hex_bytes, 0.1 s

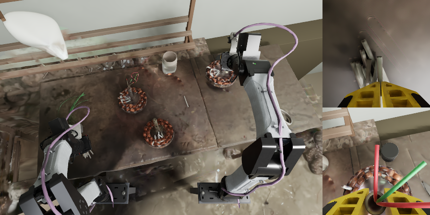R 265 623 478, 2 71 71, 100 -1 -2, 16. L -348 840 168, -5 99 16, 93 -1 36, 1. Camera 867, -1 92 39, 100 1 0

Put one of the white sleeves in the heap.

7FE7F98027F98007F9FFF800800800800800800D49
